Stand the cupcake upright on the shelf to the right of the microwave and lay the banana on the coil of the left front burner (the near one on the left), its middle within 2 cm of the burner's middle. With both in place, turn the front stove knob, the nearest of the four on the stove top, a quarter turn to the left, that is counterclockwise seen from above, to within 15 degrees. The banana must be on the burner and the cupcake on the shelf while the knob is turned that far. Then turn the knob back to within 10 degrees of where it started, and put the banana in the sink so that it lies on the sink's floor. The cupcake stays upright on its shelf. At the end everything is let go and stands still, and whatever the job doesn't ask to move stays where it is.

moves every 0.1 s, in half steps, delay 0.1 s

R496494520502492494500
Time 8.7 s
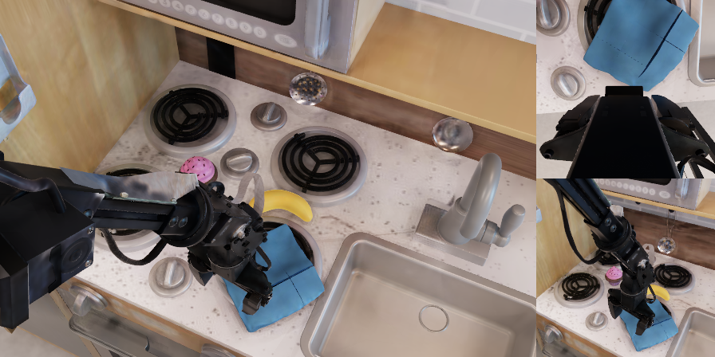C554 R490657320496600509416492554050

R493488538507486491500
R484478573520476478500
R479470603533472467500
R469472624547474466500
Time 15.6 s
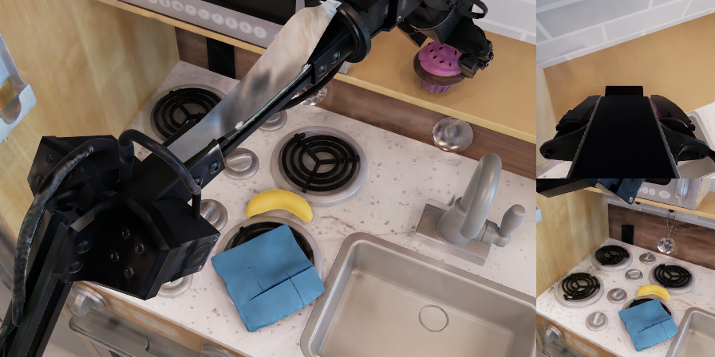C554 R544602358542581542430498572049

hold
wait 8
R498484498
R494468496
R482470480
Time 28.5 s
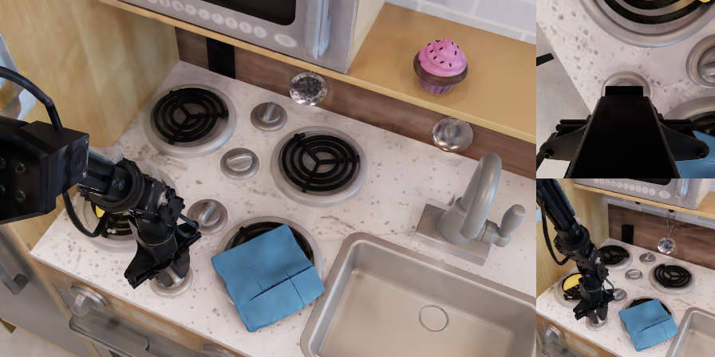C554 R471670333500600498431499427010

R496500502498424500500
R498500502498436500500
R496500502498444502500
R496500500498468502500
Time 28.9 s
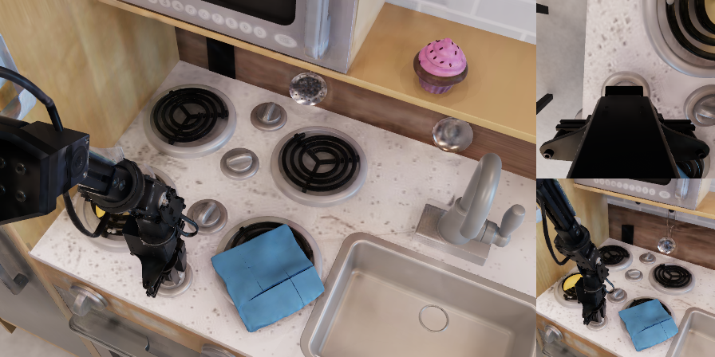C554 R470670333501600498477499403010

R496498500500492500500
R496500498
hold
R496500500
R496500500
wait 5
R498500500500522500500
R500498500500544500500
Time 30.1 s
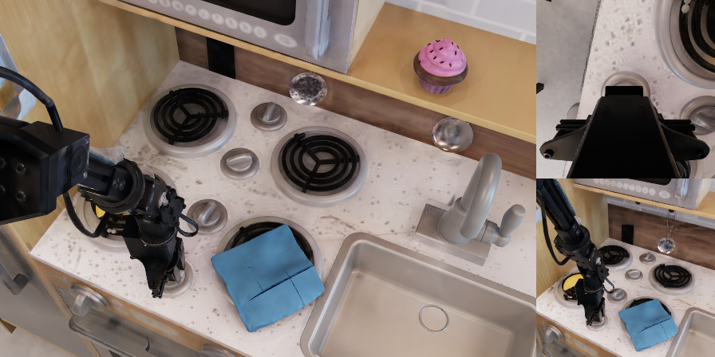C554 R470670333501600498483499401010

R500498500500562500500
R500500500500572500500
R500500500502580500500
R500500500502584500500
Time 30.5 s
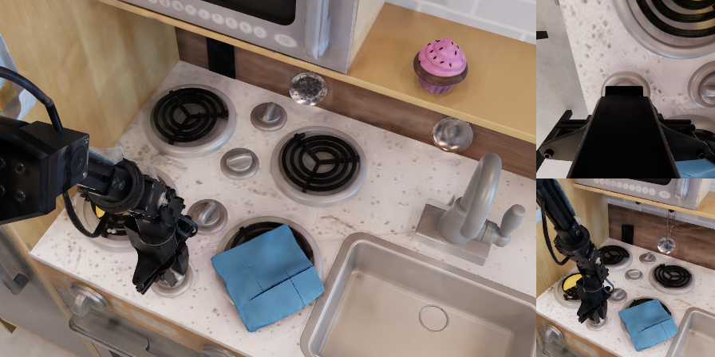C554 R471670333501600498440499420010

R500500500502586498500
R500498504502586498500
R502500504502580500500
R502500502502576500500
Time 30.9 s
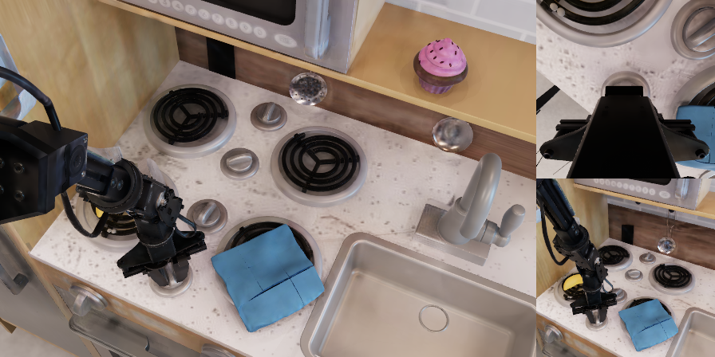C554 R471670332500600499404500471010

R500500502502566500500
R502502500500556500500
R502500500500530500500
R502500500500508500500
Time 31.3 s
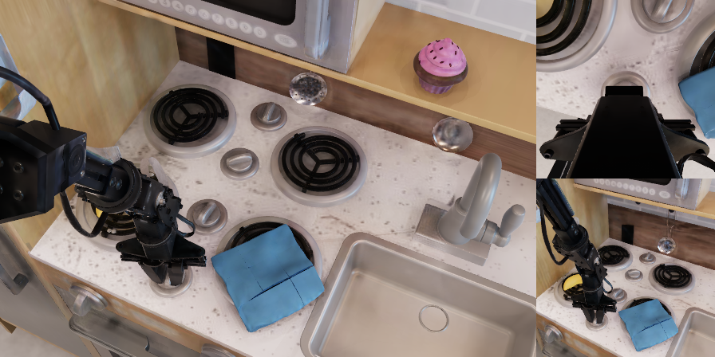C554 R471670331500600500401500512010

R502502500500502500517
R504500500500502500517
R504500502500502500512
hold
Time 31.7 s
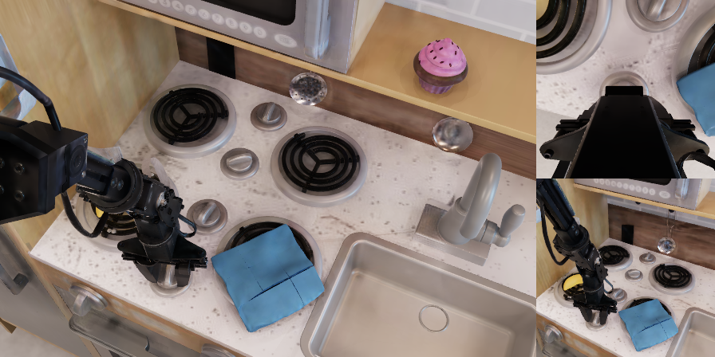C554 R471670331500600500401500514025

hold
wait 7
R500480498500502500500
R498460498500504500500
R498448504500516500500
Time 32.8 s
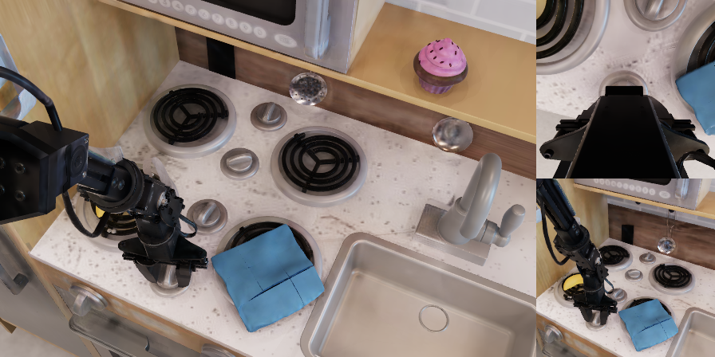C554 R471669331500600498401500516026

R499444512504528498500
R488454525504534498515
R481460539504536498515
R472470552504540498509
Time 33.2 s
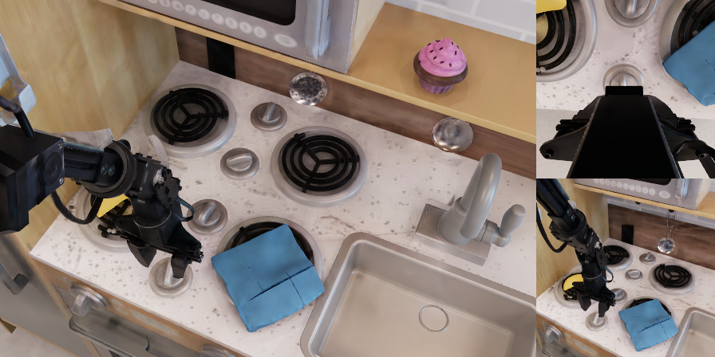C554 R471661332500600497408501539036

R467476553504546498500
R468482551504546498500
R468486551504546498500
R466490549502548500500
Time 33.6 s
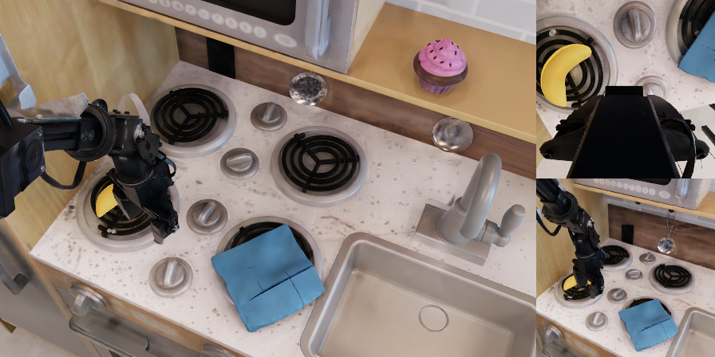C554 R465657342501600500428501569041

R468492549502548500500
R468494547502540500500
R470494544502534500500
R473500538500524500500
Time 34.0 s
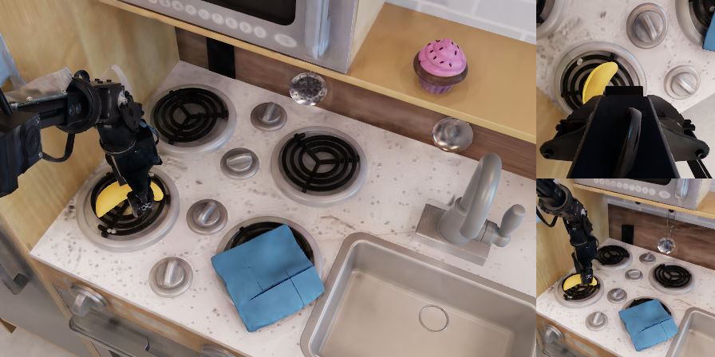C554 R460656351502600501456500590041

R475502534500518500500
R478510526500510500500
R480516520502504500500
R489510511
